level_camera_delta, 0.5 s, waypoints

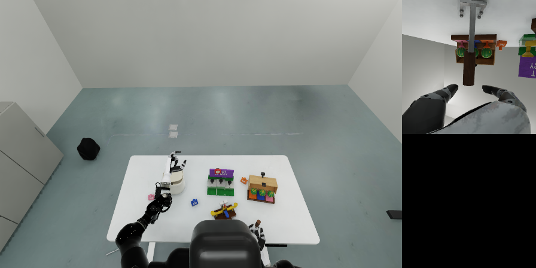R 255 1039 319, 43 26 87, -90 5 43, 36, tips -25 132 202, -32 183 214, -39 127 163, -60 130 156, -81 134 150. L -130 874 645, 86 -30 42, -51 -37 78, 50, tips 28 107 189, 29 190 199, 37 127 148, 58 132 141, 79 136 135. Camera 1126, -2 73 68, 100 3 0

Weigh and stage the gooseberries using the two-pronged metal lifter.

R512508524500500500504t500501500i500500500 L500500500500500500504t500500500
